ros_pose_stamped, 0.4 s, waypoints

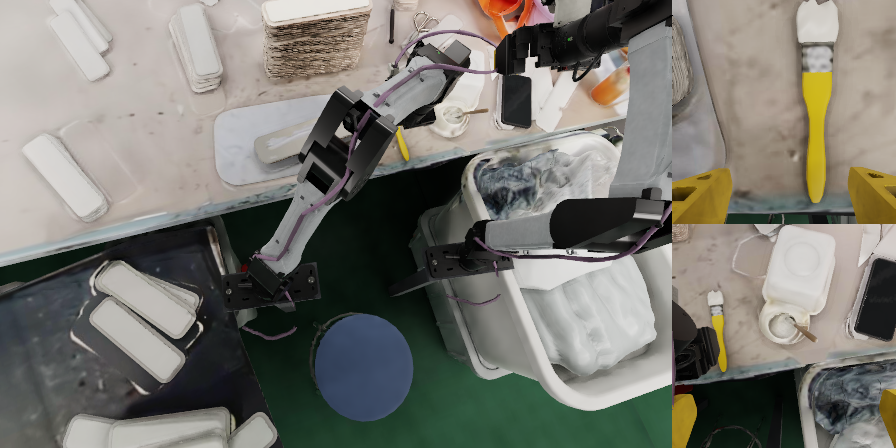R 286 -278 319, 49 -1 -87, 0 -100 1, 94. L 332 -111 88, 28 1 -96, 11 -99 2, 61. Camera -100 159 769, 28 -12 -95, -15 -99 8
right_pose: {position: {x: 0.2861, y: -0.2775, z: 0.3188}, orientation: {x: 0.967, y: 0.001, z: 0.254, w: 0.007}}
right_gripper: {position: 0.0944}
left_pose: {position: {x: 0.3320, y: -0.1107, z: 0.0875}, orientation: {x: 0.988, y: 0.054, z: 0.142, w: 0.004}}
left_gripper: {position: 0.0613}

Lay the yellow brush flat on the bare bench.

left_pose: {position: {x: 0.3312, y: -0.1351, z: 0.0671}, orientation: {x: 0.990, y: 0.059, z: 0.126, w: -0.012}}
left_gripper: {position: 0.0602}
